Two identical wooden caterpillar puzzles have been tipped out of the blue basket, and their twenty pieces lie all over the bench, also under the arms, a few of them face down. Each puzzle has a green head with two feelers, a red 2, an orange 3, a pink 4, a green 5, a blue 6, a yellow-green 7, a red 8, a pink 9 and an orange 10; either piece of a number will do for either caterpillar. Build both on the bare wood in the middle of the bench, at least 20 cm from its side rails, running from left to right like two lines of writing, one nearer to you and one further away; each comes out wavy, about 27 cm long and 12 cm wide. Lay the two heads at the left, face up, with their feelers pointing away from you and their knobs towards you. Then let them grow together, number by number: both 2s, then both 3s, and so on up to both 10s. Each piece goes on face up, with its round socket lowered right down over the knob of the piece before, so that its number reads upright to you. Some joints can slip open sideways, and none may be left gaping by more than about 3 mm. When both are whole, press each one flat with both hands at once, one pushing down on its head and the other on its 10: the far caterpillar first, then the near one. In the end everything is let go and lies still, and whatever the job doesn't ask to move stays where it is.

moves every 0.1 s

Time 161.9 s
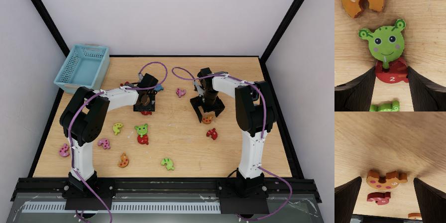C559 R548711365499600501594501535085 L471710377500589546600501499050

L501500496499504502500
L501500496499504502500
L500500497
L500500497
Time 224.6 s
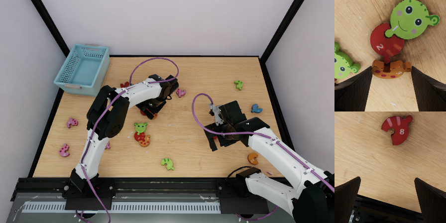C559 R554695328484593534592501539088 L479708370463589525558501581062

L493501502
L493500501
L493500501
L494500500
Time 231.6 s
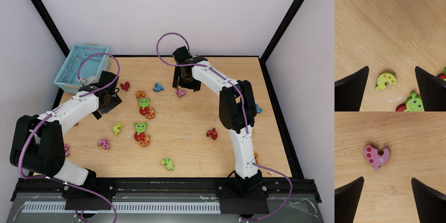C559 R521695400506588546599502484078 L426690365463580547574494567076

R496505510502504497500 L458500499506509504500
R496506509501504497500 L458500500506509504500
R498505506501503497500 L472497503506509503500
R498505505501503497500 L472498503507508503500
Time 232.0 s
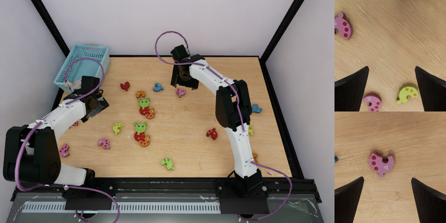C559 R520696403507588547598502482078 L414692363461579548576497565076

R498505504501503497500 L471500503507508503500
R497504506501503498500 L470502500506507503500
R496504507502503498500 L465501500506506504500
R497505506501503498500 L467500502507507504500
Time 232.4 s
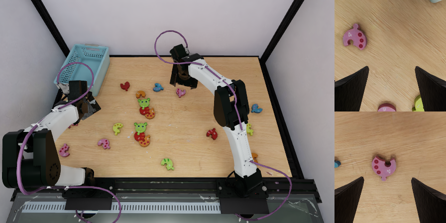C559 R519697405507588548598503481078 L403695361461577550578499562076

R497505506501503498500 L467502501507507503500
R497505507502503498500 L468503501507507503500
R498504504501502497500 L474502503506507503500
R500504501501502497500 L479502504506507503500
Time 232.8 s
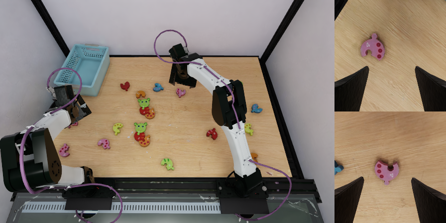C559 R518697407507587548598503479078 L392697359460576551579500561076

R500503500501502497500 L487500505506506502500
R501502499501502497500 L489502504505505502500
R501502498501501497500 L489504503504505502500
R500502498501501497500 L491503503504504501500
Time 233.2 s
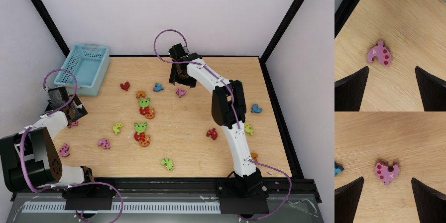C559 R518697407508587549598503479078 L388697359460574554581501559076

R500503498 L490503502504503501500
R500503499 L492501502505503501500
R502503499 L493501503505503501500
R503503499 L493501502504503501500
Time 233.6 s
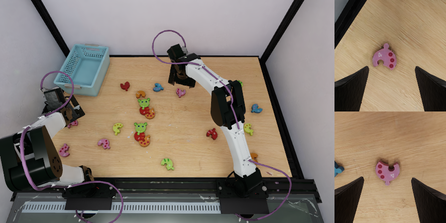C559 R517697407510586550598501479078 L385698358460574554581501559076

R502503499 L493501502504503501500
R502503499 L494501502504503501500
R501502500 L494501502504502501500
L495502501504502501500
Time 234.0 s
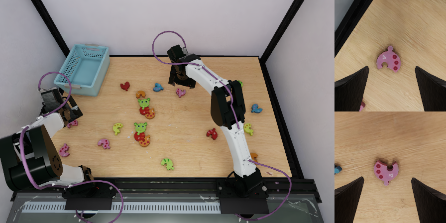C559 R518698407510587549598501478078 L383698358460573555581501558076

L497502501504502501500
L498501501503501501500
L499500502503502501500
L500500503504502501500
